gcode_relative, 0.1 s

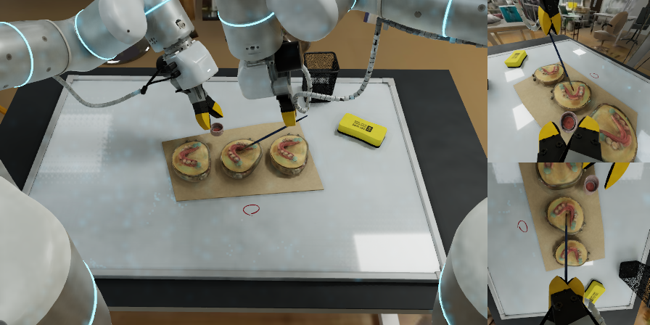R 747 -93 144, -2 -21 -98, 100 -8 0, 3. L 814 70 74, -42 -49 -76, -76 65 0, 30. Camera 62 29 838, 64 -2 -77, -3 -100 0

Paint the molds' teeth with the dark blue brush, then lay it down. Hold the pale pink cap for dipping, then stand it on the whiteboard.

T1 G91 G1 X-2.5 Y0.4 Z-0.1 A0.4 B0.0 C1.9 S0.0
T2 G91 G1 X0.0 Y0.0 Z0.0 A0.0 B0.0 C0.0 S0.0
